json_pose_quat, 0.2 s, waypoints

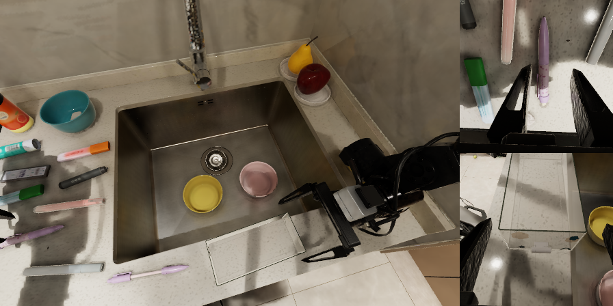R 295 -87 40, -28 89 -35, 95 30 1, 95. L 289 402 84, 7 -25 -97, -96 -26 0, 31. Camera 228 33 429, 50 0 -87, 0 -100 0
{"right": {"position": [0.295, -0.087, 0.040], "rotation": [0.458, -0.482, -0.665, -0.341], "gripper": 0.095}, "left": {"position": [0.289, 0.402, 0.084], "rotation": [0.079, 0.788, -0.602, 0.102], "gripper": 0.031}}

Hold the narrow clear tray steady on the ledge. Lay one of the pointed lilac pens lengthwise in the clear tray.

{"right": {"position": [0.287, -0.075, 0.028], "rotation": [0.465, -0.480, -0.666, -0.332]}, "left": {"position": [0.289, 0.412, 0.064], "rotation": [0.079, 0.791, -0.598, 0.103]}}
